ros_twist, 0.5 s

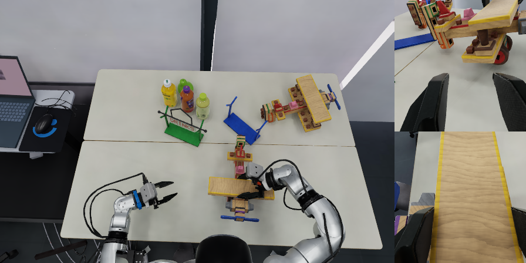R 269 -81 159, -8 82 -56, 97 -8 -25, 63. L 262 151 153, 38 -91 -16, -92 -38 -5, 37. Camera 41 49 1048, 44 2 -90, 2 -100 -2

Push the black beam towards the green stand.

right_twist: {linear: {x: 0.000, y: 0.002, z: 0.001}, angular: {x: 0.00, y: -0.01, z: 0.00}}
right_gripper: {position: 0.048}
left_twist: {linear: {x: -0.001, y: -0.001, z: -0.001}, angular: {x: 0.00, y: 0.00, z: 0.00}}
left_gripper: {position: 0.037}
